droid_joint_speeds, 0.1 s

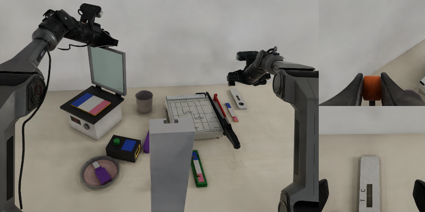R joints -11 134 -109 15 30 -19, 600 -394 48, 62 -2 -78, -4 -100 0, 96. L joints -11 126 -126 -35 45 43, 598 122 249, 68 -50 -53, -59 -80 0, 18. Camera -227 20 603, 78 -7 -62, -9 -100 0

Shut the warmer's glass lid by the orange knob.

[0.00, 0.00, 0.00, 0.00, 0.00, 0.00, 0.04, 0.06, -0.30, 0.44, -0.03, 0.00, 0.11, 0.88]
